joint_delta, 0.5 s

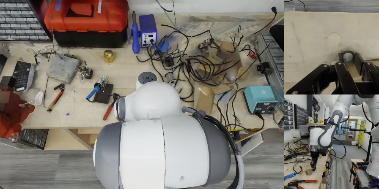R joints -2 23 3 -135 -2 159 2, 513 9 21, 1 1 -100, 0 100 1, 25. Camera 151 28 936, 45 0 -89, 0 -100 0

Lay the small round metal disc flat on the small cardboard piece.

R534506500561497433540475
